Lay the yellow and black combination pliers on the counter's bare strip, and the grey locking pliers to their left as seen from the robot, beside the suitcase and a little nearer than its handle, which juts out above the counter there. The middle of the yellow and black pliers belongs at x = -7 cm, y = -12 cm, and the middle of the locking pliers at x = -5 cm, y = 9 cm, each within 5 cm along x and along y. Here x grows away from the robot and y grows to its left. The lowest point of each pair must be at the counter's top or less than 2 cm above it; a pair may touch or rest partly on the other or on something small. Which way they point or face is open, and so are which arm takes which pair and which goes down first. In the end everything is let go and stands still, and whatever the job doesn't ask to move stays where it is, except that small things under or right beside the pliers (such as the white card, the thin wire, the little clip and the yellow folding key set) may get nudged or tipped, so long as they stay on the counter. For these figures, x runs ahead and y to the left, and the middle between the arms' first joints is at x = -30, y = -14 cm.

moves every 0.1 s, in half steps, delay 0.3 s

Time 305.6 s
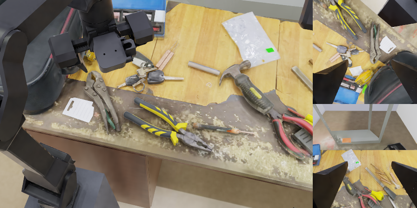C561 R583608353519564574597500475087 L475640352499600502406500465087

hold
hold
hold
hold
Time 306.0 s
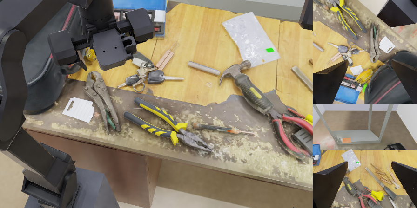C561 R583608353519564574597500475087 L475640352499600501406500465087

hold
hold
hold
hold
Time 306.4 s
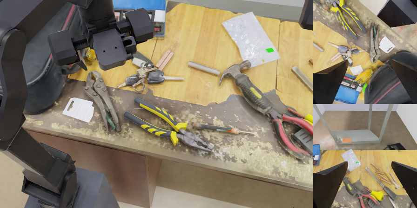C561 R583608353519564574597500475087 L475640352499600501406500465087

hold
hold
hold
hold
